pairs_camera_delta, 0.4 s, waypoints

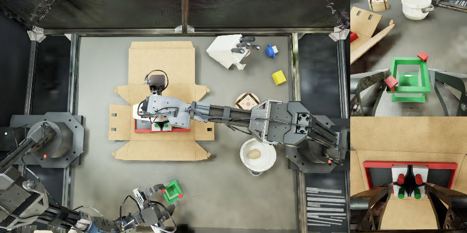R -53 1 797, 2 10 99, 100 -4 -1, 56. L -14 262 774, 77 -34 53, 48 87 -13, 56. Camera 860, -3 -10 -99

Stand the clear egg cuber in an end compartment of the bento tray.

R: position x=+7 y=-8 z=-63 rotation rx=+0.2 ry=-3.1 rz=+1.3 grip=+1 | L: position x=-18 y=-49 z=-60 rotation rx=-5.2 ry=-1.7 rz=+12.2 grip=-14
